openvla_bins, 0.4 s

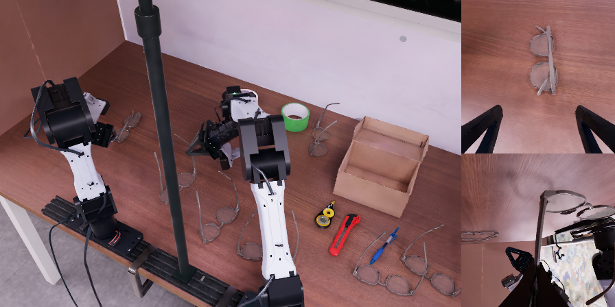R -111 -3 1277, -79 45 41, -4 63 -77, 3. L -385 -65 1381, 24 1 97, 93 29 -23, 76. Camera 1021, 0 -70 -72

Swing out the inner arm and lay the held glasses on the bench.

128 128 128 127 128 128 0 128 128 128 128 128 128 206
